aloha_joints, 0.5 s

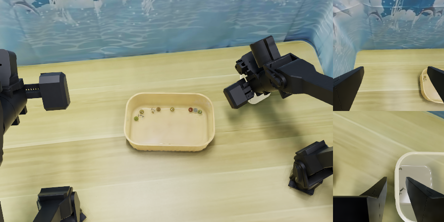R joints -37 73 38 -25 1 -5, 281 -219 63, 47 15 -87, 38 -92 5, 26. L joints 45 49 91 -80 -1 0, 178 298 374, 79 -5 -61, -7 -100 -1, 86. Camera -226 89 935, 47 -7 -88, -16 -99 -1
[0.783, 0.855, 1.591, -1.394, -0.009, 0.002, 1.00, -0.651, 1.279, 0.655, -0.434, 0.011, -0.086, 0.30]

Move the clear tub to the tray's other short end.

[0.754, 0.869, 1.599, -1.402, -0.036, -0.022, 1.00, -0.651, 1.277, 0.654, -0.433, 0.011, -0.086, 0.00]
